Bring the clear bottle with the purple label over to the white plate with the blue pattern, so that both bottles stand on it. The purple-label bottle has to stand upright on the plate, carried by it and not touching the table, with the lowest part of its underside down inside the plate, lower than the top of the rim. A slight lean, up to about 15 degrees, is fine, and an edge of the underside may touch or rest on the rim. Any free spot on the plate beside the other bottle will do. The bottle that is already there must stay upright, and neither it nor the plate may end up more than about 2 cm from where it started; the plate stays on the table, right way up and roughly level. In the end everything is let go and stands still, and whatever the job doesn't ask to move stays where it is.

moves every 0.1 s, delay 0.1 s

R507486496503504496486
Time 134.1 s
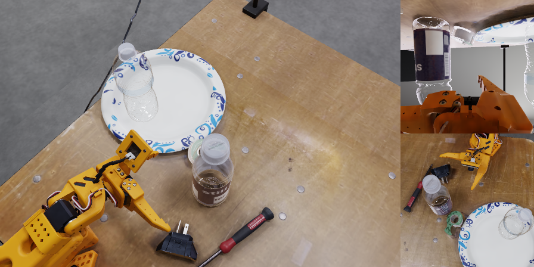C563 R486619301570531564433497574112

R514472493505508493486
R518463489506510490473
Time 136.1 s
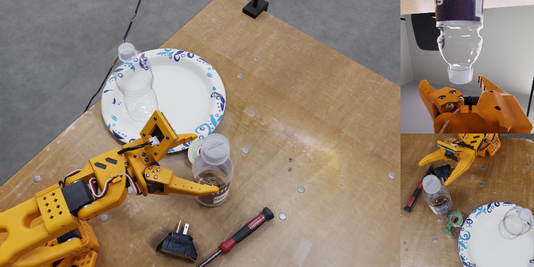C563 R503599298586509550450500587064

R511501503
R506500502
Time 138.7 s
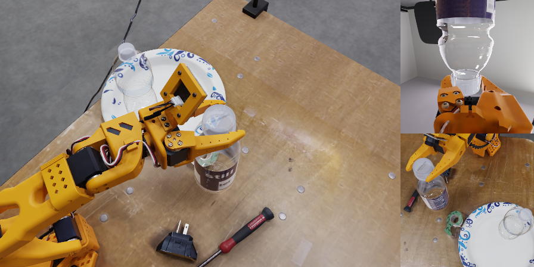C563 R509581299588507547453500588037

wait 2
R500499514500495501490
R500497527500490500490
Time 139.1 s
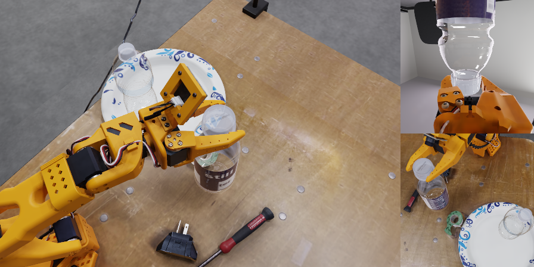C563 R510581300587509548451500587037

R497496535500487500490
R493497539500486500490
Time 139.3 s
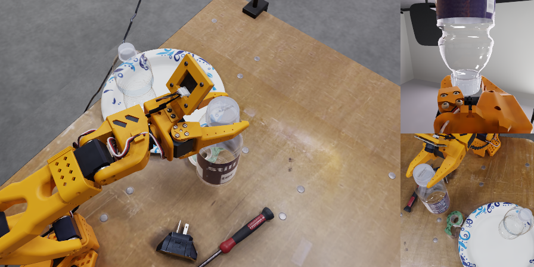C563 R510581305584509554446500584037

R492497537500487499490
R490500537500487500490
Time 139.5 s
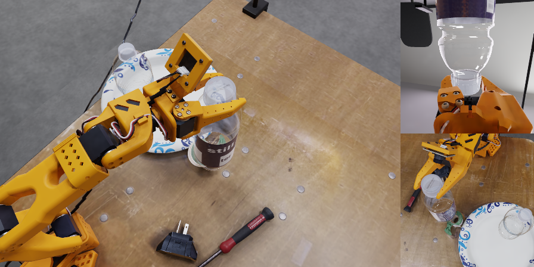C563 R509581312579510561439500579037

R488500538500486500490
R487500538501487499490
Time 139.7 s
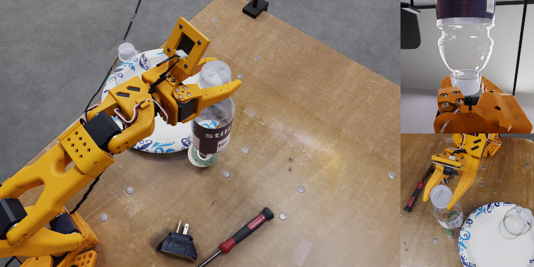C563 R507581320573511567432500574037

R484500538501487499490
R481501537500487500490
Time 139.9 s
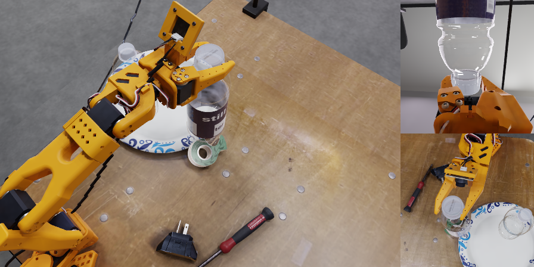C563 R504582327567511573426500568037

R481501536501487499490
R481509532501488499490
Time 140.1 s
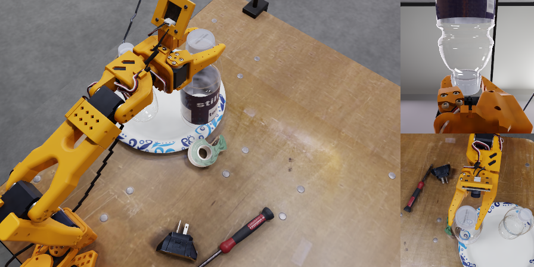C563 R501582333561510579421500561037

R480517530500489500490
R482519525499490500490
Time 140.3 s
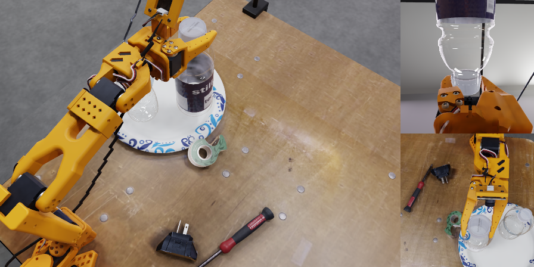C563 R498583339556507583417500556037

R488525516499494501490
R493524508499497500490
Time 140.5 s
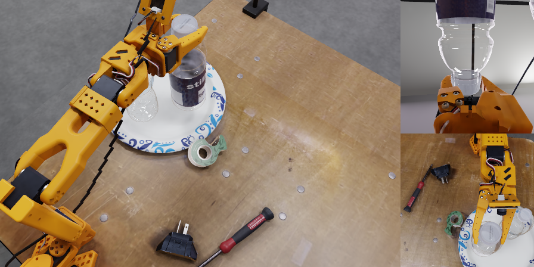C563 R496587342552507585415500552037

R495523505
R495518504499498500490
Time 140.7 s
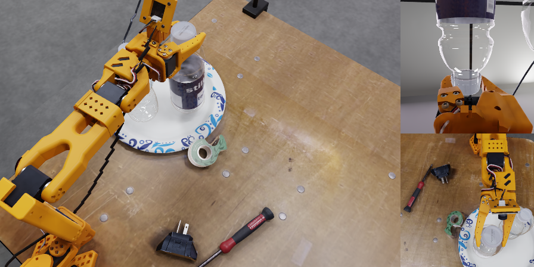C563 R495592343552508585415500552037

R495511503
R495510502
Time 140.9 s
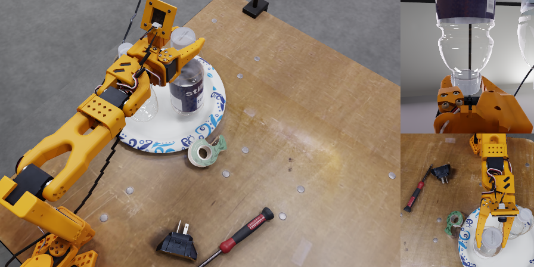C563 R495594343551508585414500552037

R496509502
R496510503
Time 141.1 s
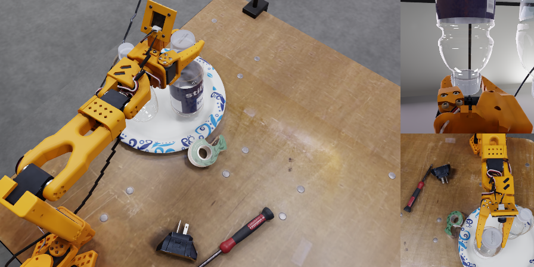C563 R495596343551508585414500552037

R496509503
R496509502
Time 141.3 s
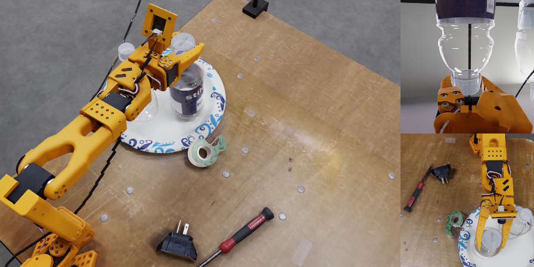C563 R495597343551508585414500552037

R496510502
R496508502
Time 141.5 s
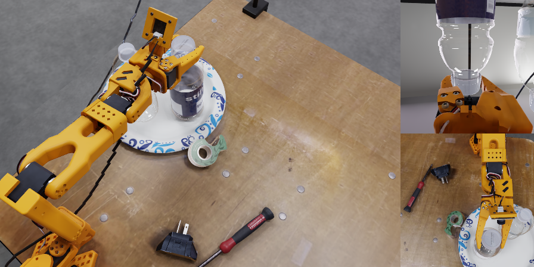C563 R495598343551507586414500551037

R496506502
R496506502
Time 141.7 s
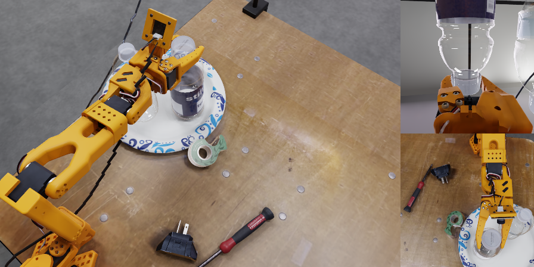C563 R495598343551506586414500551037

R496506502
R497505502
